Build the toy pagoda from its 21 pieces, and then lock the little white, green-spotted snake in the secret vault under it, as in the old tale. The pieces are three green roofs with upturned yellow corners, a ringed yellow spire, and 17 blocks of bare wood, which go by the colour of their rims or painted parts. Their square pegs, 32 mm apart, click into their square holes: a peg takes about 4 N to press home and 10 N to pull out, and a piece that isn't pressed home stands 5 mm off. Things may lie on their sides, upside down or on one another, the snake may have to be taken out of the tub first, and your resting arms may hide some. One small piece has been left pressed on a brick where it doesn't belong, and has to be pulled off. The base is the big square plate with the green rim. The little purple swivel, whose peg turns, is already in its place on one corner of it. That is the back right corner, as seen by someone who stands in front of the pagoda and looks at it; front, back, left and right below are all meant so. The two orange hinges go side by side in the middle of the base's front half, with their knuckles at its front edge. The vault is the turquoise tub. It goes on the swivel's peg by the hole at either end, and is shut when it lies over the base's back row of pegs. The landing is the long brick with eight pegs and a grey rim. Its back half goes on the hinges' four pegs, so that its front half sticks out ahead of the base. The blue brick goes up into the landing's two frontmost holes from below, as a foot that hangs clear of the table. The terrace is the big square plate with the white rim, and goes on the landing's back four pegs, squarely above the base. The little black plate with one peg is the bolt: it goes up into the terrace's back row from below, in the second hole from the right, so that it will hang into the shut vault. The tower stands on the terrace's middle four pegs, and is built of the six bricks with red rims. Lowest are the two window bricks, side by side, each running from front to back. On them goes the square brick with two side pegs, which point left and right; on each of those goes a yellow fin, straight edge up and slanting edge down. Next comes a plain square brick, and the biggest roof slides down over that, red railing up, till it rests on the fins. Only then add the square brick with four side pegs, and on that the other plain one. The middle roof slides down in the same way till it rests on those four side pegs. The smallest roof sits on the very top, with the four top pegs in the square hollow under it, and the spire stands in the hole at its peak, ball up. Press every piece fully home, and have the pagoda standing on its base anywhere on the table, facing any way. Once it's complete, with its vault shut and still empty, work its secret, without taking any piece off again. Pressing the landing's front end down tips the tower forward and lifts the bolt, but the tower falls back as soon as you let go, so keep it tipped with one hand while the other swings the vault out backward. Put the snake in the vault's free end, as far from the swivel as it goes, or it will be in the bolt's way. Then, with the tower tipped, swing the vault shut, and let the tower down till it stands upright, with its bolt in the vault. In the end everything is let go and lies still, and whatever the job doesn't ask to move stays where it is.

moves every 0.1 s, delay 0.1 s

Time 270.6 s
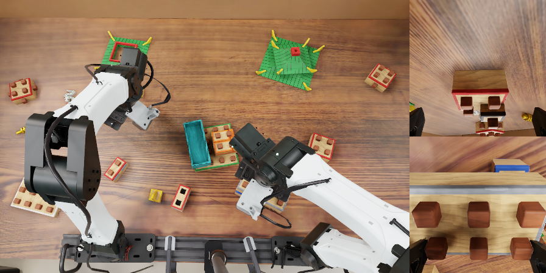C569 R534692294506599510412500547077 L433694343452586519466501406085

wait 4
R501500499
hold
hold
hold
R500500499
R501502499499500499490
R501503499
R501503499498500498490
R501504499498500498490
R501505499498500497490
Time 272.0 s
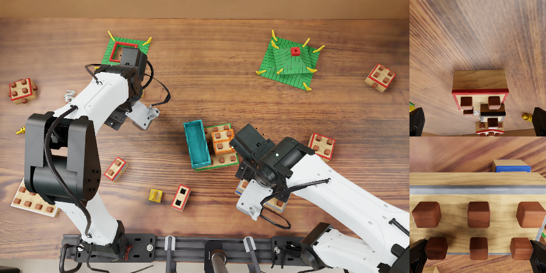C569 R534693294506599510412500548077 L433694343452586519466501406085

R501505499497500497490
R501505499498500498490
R501503499
R501502499
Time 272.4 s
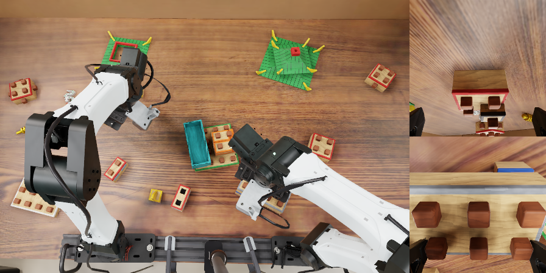C569 R534694294507599509412502548077 L433694343452586519466501406085

R501502499
R501502499
R501502499
R501502499
R501502499
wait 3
R503505497497500497490
R506508494496500496490
R507510493496500496490
R509511491495499495490
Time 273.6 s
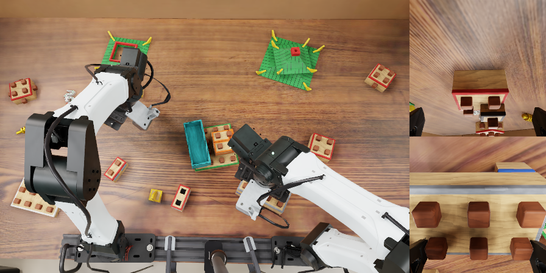C569 R534695294508599508412503548077 L433694343452586519466501406085

R510513490494499494490
R512514489494500493490
R514515487493500493490
R515516485492500493490
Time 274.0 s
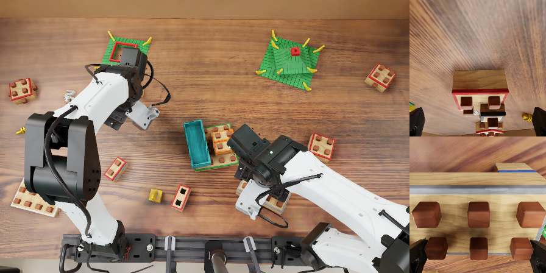C569 R535695294509599507412504548077 L433694343452586519466501406085

R516517485492499492490
R515516485492500492490
R515515485493500493490
R515514485493500493490
R515514486493499493490
R514514486493499493490
R514514486493500493490
R515514486493500493490
R515514486493500493490
R516516484492499492490
R518518482492499492490
R519518482491499491490
R520520480490499490490
R520520480492499491490
R520521480493499493490
R521522480495499494490
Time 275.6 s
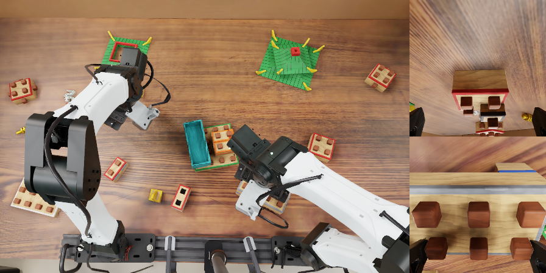C569 R535695294508599508412503548077 L433694343452586519466501406085

R520522480495499494490
R520522481494499493490
R519521481492499492490
R518521482492499492490
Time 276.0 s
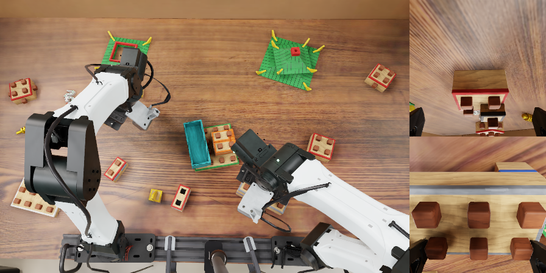C569 R535696293506599512412499548077 L433694343452586519466501406085

R518521482491499491490
R518521482491499491490
R518521482491499491490
R518521482491499492490
R518521482491499491490
R514516486494499494490
R509511491496500496490
R505506495498500498490
R501501499500500499490
R502488499
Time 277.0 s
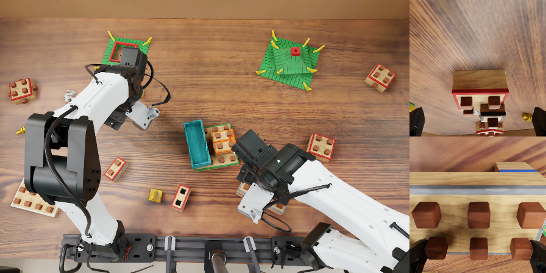C569 R535696293506599512412499548077 L433694343452586519466501406085

R502476498
R499464502500505500490
R489456513504511505490
R486463516506518506490
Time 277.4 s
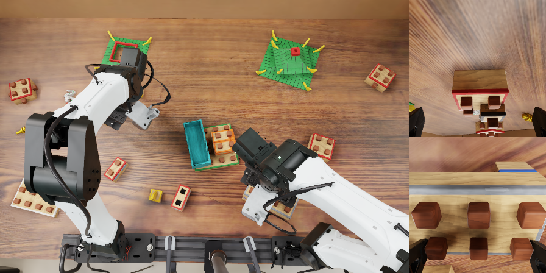C569 R538690290511599506413507550077 L433694343452586519466501406085

R487475515506523506490
R490483513505527505490
R491484513505528505490
R490483514505529505490
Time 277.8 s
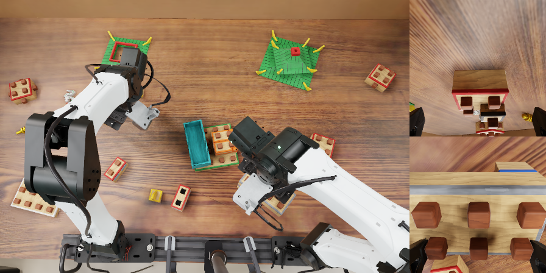C569 R536685293510599507426503567077 L433694343452586519466501406085

R490483515505529505490
R491483515505530505490
R491483514506530505490
R491484514506530505490
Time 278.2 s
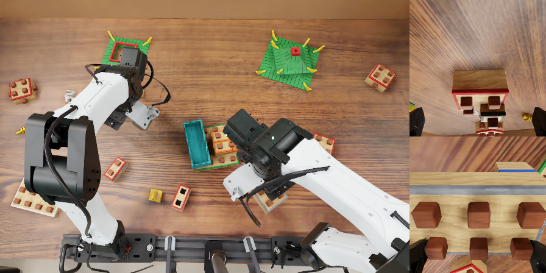C569 R534682296511599506446501584077 L433694343452586519466501406085

R491484515506530505490
R492484515506530505490
R492484515506531505490
R492484515506531505490
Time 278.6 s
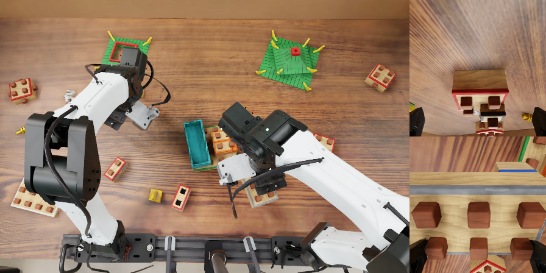C569 R533680298512599506471498596077 L433694343452586519466501406085

R493484516506531505490
R493485516506531505490
R493485516506531505490
R493485516507531505490
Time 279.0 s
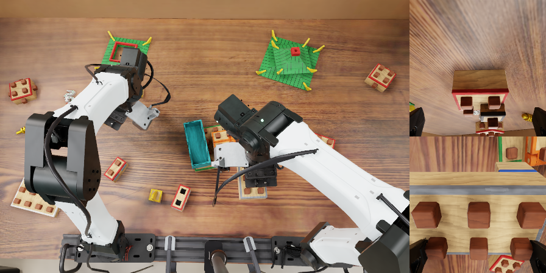C569 R532678301512599505499495600077 L433694343452586519466501406085

R493485516507531505490
R494485516507531504490
R494485516506531504490
R494486516507531504490
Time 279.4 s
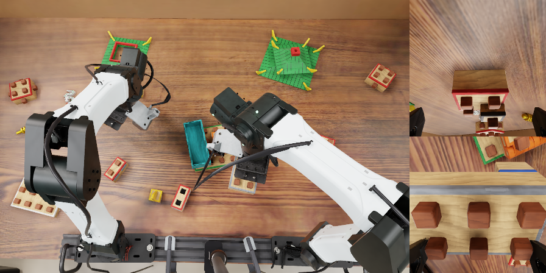C569 R530676303513599505527492596077 L433694343452586519466501406085

R494486516507531504490
R494486516507531504490
R494486517507531504490
R494486517508531504490
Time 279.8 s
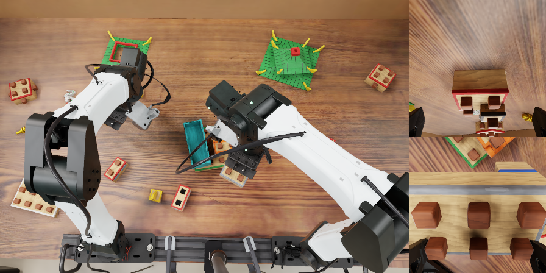C569 R529675305514599504552489585077 L433694343452586519466501406085

R495486517508531504490
R495486516508531504490
R495487517508531504490
R495487517508531503490
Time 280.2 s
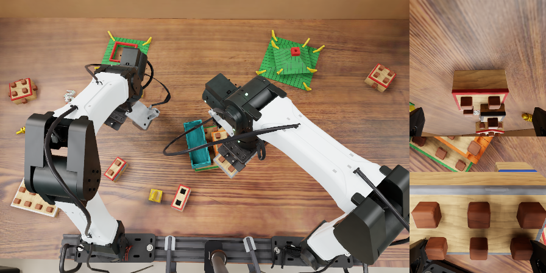C569 R528674307514599504574486566077 L433694343452586519466501406085

R496487517507531503490
R496487517508531503490
R496488517508531503490
R495496518508529503490
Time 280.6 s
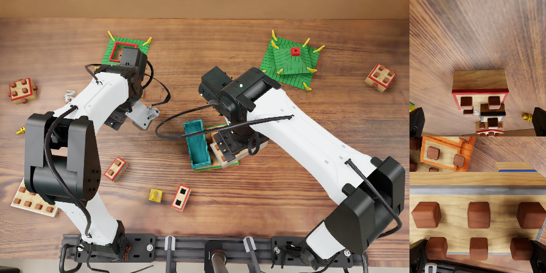C569 R527673309516599504589484543077 L433694343452586519466501406085

R495504518507526503490
R497504516506519502490
R497505514505513502490
R499505512505508502490
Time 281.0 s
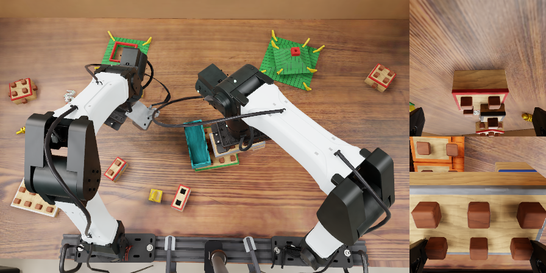C569 R525675311516599503596483522077 L433694343452586519466501406085

R500506510504505501490
R503507508502503500490
R503507508502503500490
R502507508502502500490
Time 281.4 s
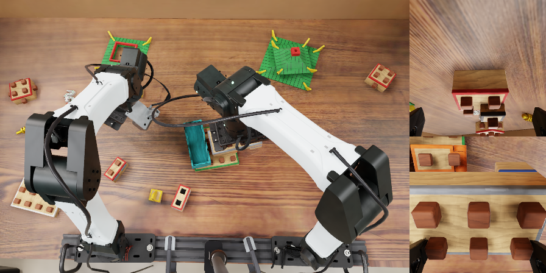C569 R524678313515599505597484518077 L433694343452586519466501406085

R503506508
R503504508
R503502507
R503500507
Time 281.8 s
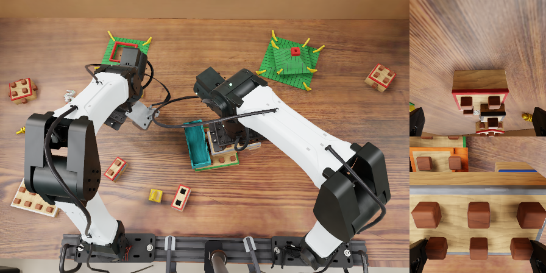C569 R523681313515599505597484518077 L433694343452586519466501406085

R503499507
R503498506
R503498506
R503498505
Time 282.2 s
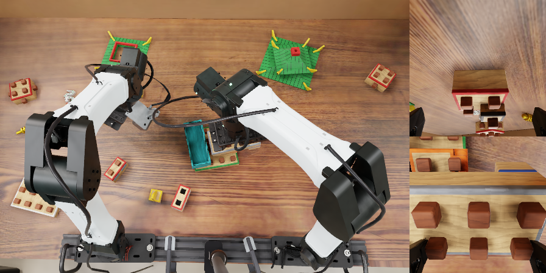C569 R524681314515599505597484518077 L433694343452586519466501406085

R503498505
R503498505
R502498504
R501498503
R501498503
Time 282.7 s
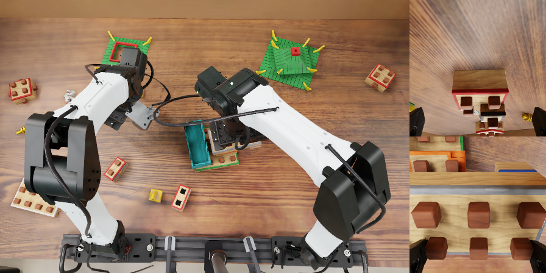C569 R524681314516599505597484517077 L433694343452586519466501406085

R501498503
R501498503
R501498503
R501498502
R500498502
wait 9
R499502502
R499505504
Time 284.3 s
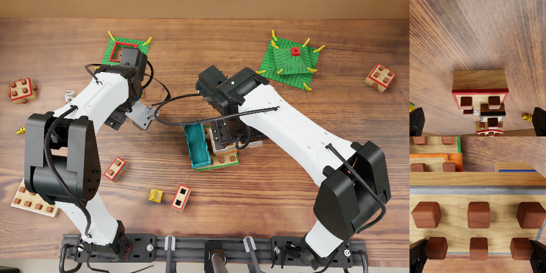C569 R524681315516599506597483516077 L433694343452586519466501406085

R499507504
R501509502499499500490
R502511500
R504514498498499498490
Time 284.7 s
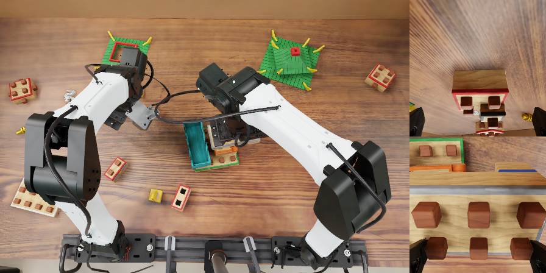C569 R523681318513599509598485515077 L433694343452586519466501406085

R505514496497498498490
R504512496497498498490
R504509496497498498490
R503508495497498498490
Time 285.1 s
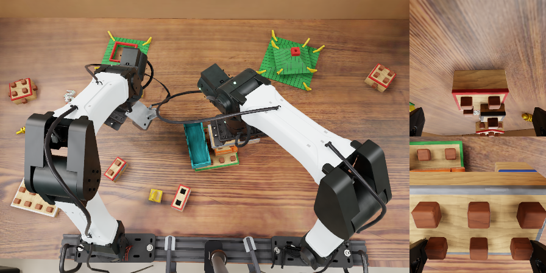C569 R524683318513599509598486515077 L433694343452586519466501406085

R503508495497498498490
R503508495497499498490
R503508495497499498490
R503508495497499498490
R503508495497499498490
R503508495497499498490
R502506496497499498490
R501504497
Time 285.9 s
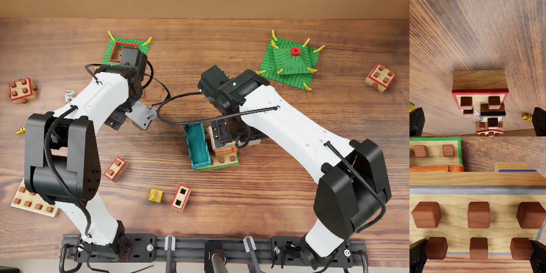C569 R524684318514599508598485515077 L433694343452586519466501406085

R501502498
R501501498
R501501498
R501501498
R501501498
R501501498
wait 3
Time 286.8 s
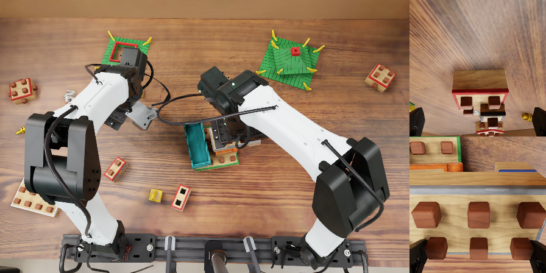C569 R525685317515599507597484516077 L433694343452586519466501406085

hold
R500501499
R500502499
R500503499
R500504499
R499503500
hold
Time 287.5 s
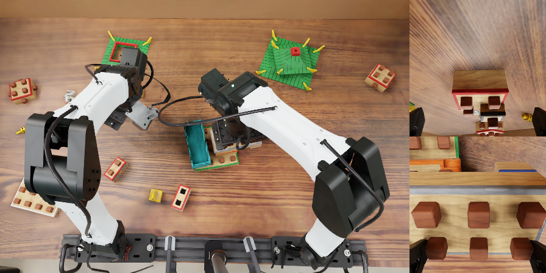C569 R525686316516599506597484516077 L433694343452586519466501406085

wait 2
R499501502
R500501504
R501501505
R502501506
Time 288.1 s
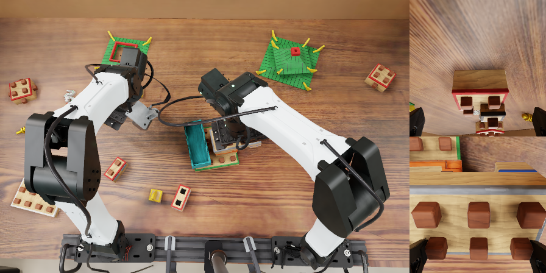C569 R525686317515599506597484517077 L433694343452586519466501406085

R503501505
R503500505501500499490
R503500505
R503500505502501499490
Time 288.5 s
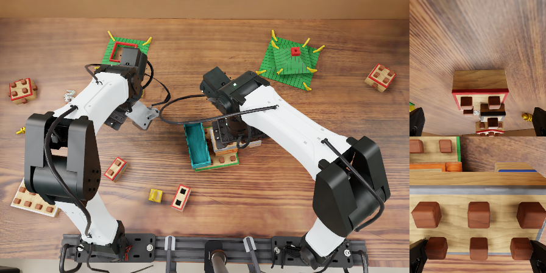C569 R525686317514599506597485517077 L433694343452586519466501406085

R503500505
R504500505
R504500505
R504500505
R504500505502501498490
R504500505502501498490
R504500505502501498490
R503500505502501498490
R504500505502501498490
R504500504502501498490
R503500504502501498490
R503500504502501498490
R504500504502501498490
R504500504502501498490
R504500504502501498490
R504500504502501498490
R503500504502501498490
R504498506503502498490
R505497507504502498490
R505497507504502498490
R505497507504502498490
R505497507504502498490
R505497507504502498490
R505497507504502498490
R505497506504502498490
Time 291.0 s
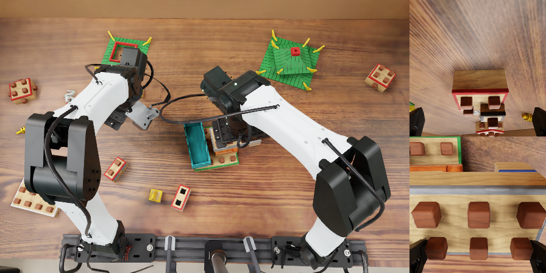C569 R525686318513599507597486517077 L433694343452586519466501406085

R505497506504502498490
R505497506504502498490
R505497506503502498490
R505497505503502498490
R506497506504502498490
R508496506504502497490
R508496506504502497490
R508497506504502497490
R508496506504502497490
R508496506504502497490
R508496506504502497490
R508496506504502497490
R508496506504502497490
R507497506504502497490
R507497506504502497490
R506497505503502498490
R501496501
R499496499
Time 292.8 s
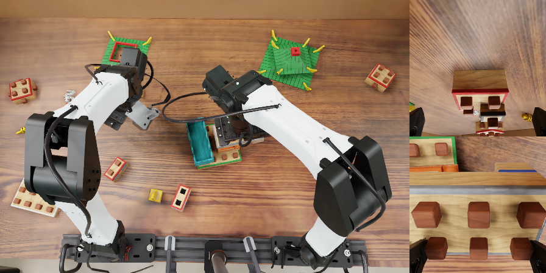C569 R527687320516598509597483516077 L433694343452586519466501406085

R500496499
R500496499
R500496499
R499496499
R499496499
R500496499
R499496500
R499496499
R499496499
R499496499
R499496499
R499496499
R499496500
R499497500
R499497500
R499493500
R499489500
R498492501496500504490
R496495502490499509490
R493498503489498511490
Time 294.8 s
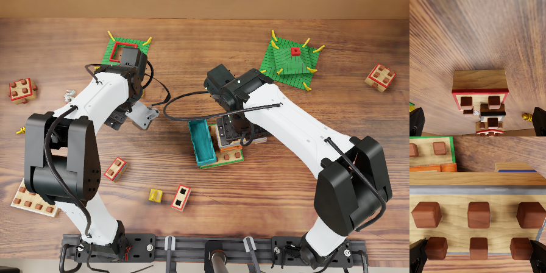C569 R529685320517598508597482513077 L433694343452586519466501406085

R488504501485496514490
R483508497482494516490
R481508496483494516490
R480504496488494514490
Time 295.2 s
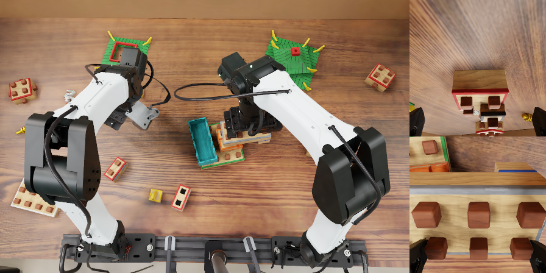C569 R532686321511599497599490512077 L433694343452586519466501406085

R480502495492494511490
R481500495494495509490
R483499496495496508490
R483499496496496508490
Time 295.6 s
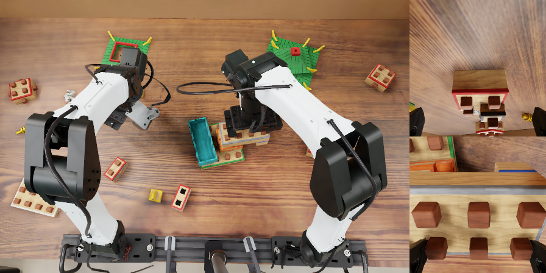C569 R531687321507599492599494514077 L433694343452586519466501406085

R483499497496496508490
R484499497496496508490
R484500497496497508490
R484500497496497508490
R484499497496497508490
R484499497496497507490
R484499497496497507490
R484499497496497507490
R484500497496497507490
R484500497496497507490
R486500496497497507490
